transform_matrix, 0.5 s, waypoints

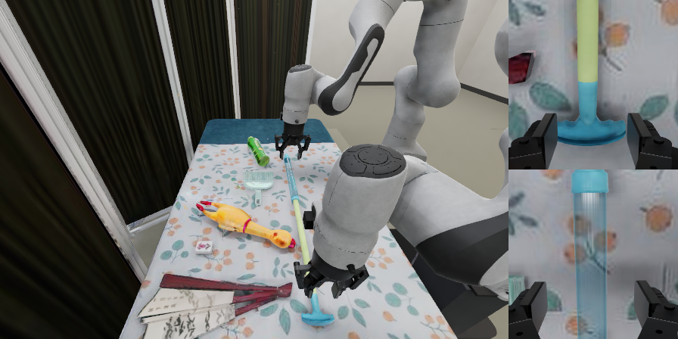R 469 -143 82, 0 0 -100, -100 -3 0, 58. L 449 376 80, 0 1 -100, -100 -3 0, 46. Camera 580 596 550, 4 -81 -59, -100 -5 0
right matrix: 0.032 -0.999 0.004 0.469 -0.999 -0.032 0.004 -0.143 -0.004 -0.004 -1.000 0.082; gripper: 0.058
left matrix: 0.034 -0.999 0.000 0.449 -0.999 -0.034 0.006 0.376 -0.006 0.000 -1.000 0.080; gripper: 0.046

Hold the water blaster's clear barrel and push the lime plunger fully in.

right matrix: 0.030 -1.000 0.004 0.470 -1.000 -0.030 0.003 -0.143 -0.003 -0.004 -1.000 0.069
left matrix: 0.032 -0.999 0.002 0.452 -0.999 -0.032 0.004 0.376 -0.004 -0.002 -1.000 0.067
